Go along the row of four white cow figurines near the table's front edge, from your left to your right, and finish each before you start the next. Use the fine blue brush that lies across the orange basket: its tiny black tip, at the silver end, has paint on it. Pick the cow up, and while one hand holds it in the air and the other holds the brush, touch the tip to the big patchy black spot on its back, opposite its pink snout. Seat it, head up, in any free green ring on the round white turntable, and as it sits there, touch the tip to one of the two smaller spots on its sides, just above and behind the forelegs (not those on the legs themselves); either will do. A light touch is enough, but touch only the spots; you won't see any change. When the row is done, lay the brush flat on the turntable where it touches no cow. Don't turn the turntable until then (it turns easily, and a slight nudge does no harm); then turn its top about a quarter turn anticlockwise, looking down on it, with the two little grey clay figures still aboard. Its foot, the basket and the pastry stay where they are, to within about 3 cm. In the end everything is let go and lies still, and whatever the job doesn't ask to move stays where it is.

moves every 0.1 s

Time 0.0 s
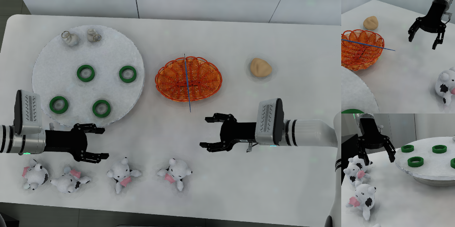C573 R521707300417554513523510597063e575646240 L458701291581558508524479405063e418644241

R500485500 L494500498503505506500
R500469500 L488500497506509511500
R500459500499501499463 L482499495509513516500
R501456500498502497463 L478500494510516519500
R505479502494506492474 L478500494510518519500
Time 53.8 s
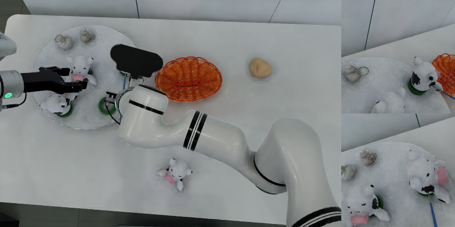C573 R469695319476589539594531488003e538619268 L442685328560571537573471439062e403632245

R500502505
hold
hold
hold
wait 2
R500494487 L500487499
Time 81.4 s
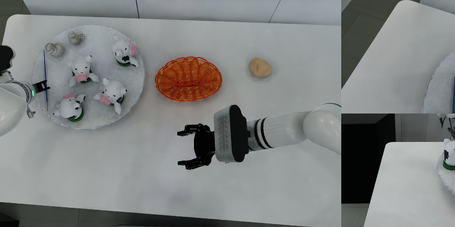C573 R505689286428570499499500600062e599623248 L408712331483589542592499538000e403630247

L517505464498476500500
L522504466498476500500
L526504468498476500500
L530504471498476500500
L533504474498476500500
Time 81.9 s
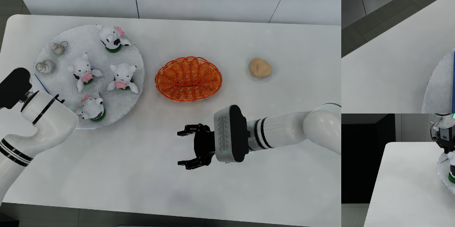C573 R505689286428570499499500600062e599623248 L418712315465589528561499579000e417638249

L536504479498476499500
L539504482498476499500e536495524
L542503487499477499500e537488527
L543503491499479498500
L539503496499484497500
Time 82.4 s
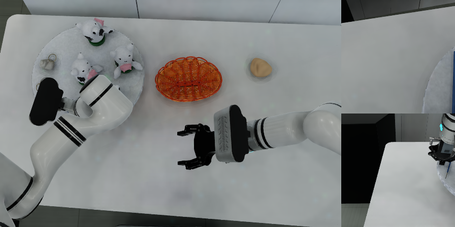C573 R505689286428570499499500600062e599623248 L433712307455589509521501598000e436635259

L533503499500488497500
L521503501501494498500
L513503502e504493506
L509494496e492495504
L508483492
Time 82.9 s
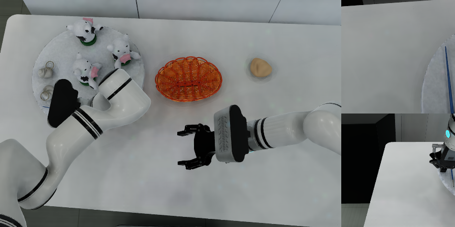C573 R505689286428570499499500600062e599623248 L441710305456590506514500599000e442631263

L506468495
L509459502
L515455508
L516455509e506472519
L512465508501500500540e504474516
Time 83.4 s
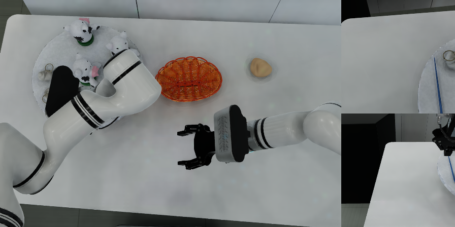C573 R505689286428570499499500600062e599623248 L447692304456590505513501599004e443625268

L508474508501501500540
L503487504501500500540
L501494503501500500534
L500498502501500500521
L500498503501500500511
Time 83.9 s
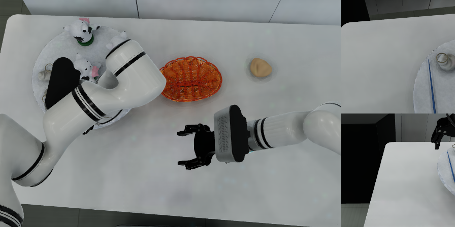C573 R505689286428570499499500600062e599623248 L448687305456590505514501599061e444621270

L500498503
L500498502
L500499502
hold
hold
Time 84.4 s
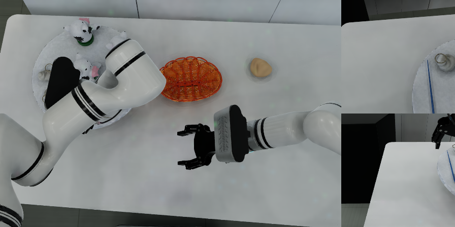C573 R505689286428570499499500600062e599623248 L448687305456590506514501599062e444621270

hold
hold
hold
hold
hold
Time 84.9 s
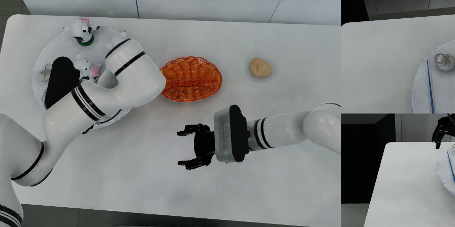C573 R505689286428570499499500600062e599623248 L448687306456590506514501599062e444621270

hold
hold
hold
hold
hold
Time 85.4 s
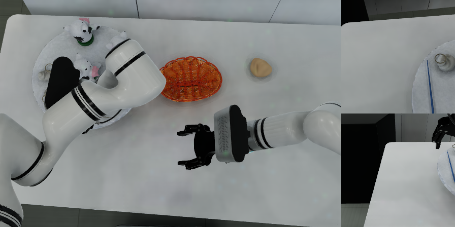C573 R505689286428570499499500600062e599623248 L448687306456590506514500599062e444621270

done
